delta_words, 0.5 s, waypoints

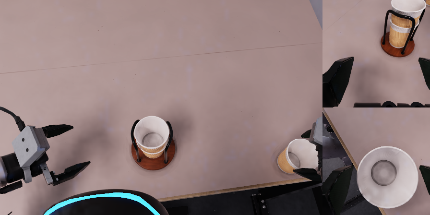R 300 591 151, -51 84 20, 40 2 92, 80. L -170 550 155, 78 43 45, 51 -2 -86, 81. Camera 678, 0 92 40, 100 0 0

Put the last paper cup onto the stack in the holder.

R right 2 down 14 near 1 tipright 1 close 12 L right 0 tipaway 0 open 1
